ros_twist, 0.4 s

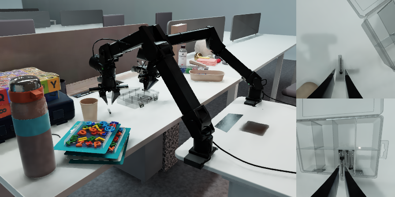R 437 23 65, 26 12 -96, -4 -99 -14, 8. L 486 233 48, 22 -17 -96, -60 -80 0, 18. Camera -282 964 465, 56 -75 -36, -80 -60 0

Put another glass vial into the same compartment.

right_twist: {linear: {x: 0.002, y: 0.004, z: -0.029}, angular: {x: 0.00, y: 0.00, z: 0.00}}
right_gripper: {position: 0.002}
left_twist: {linear: {x: 0.006, y: -0.002, z: -0.047}, angular: {x: 0.00, y: 0.00, z: 0.00}}
left_gripper: {position: 0.018}
